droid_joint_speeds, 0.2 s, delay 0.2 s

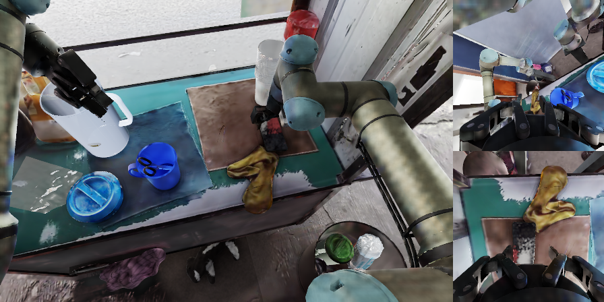R joints 90 -76 89 -107 -89 -7, 601 -166 944, 6 3 -100, -13 99 2, 88. L joints 89 -70 47 -30 -135 36, 473 237 1216, -45 -69 -57, 12 58 -80, 45. Camera 150 -1 1607, 48 -2 -88, -3 -100 0

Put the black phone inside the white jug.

[0.00, -0.01, 0.00, 0.00, 0.02, 0.00, 0.00, 0.00, 0.00, 0.00, 0.00, 0.00, 0.00, 0.49]
